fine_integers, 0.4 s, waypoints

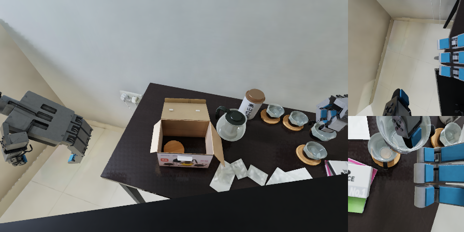R 431 -658 116, -18 8 -98, -78 59 19, 0, tips -100 -73 130, -82 -85 115, -50 -87 91, -26 -103 88. L 384 344 235, 5 67 -74, 44 -68 -59, 92, tips -102 50 143, -128 161 144, -99 176 142, -67 186 140. Base. Head -8 52. Camera 129 -9 682, 61 -8 -79, -13 -99 0
43073,-65783,11558,13414,-26885,-2333,0,-9985,-7349,12995,-8218,-8513,11509,-4973,-8665,9050,-2626,-10341,8798,38388,34416,23524,-23617,-5187,-2673,9231,-10223,5002,14310,-12808,16078,14364,-9915,17614,14232,-6721,18557,13960,0,0,0,-1387,9067

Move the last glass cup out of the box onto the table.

42390,-77191,8144,7766,-29188,-2972,0,-9911,-7332,13005,-8192,-8472,11462,-4991,-8703,9122,-2627,-10344,8806,38394,34397,23528,-23616,-5190,-2675,9368,-10218,5004,14310,-12821,16098,14363,-9922,17626,14232,-6730,18574,13961,0,0,1,-1368,9043
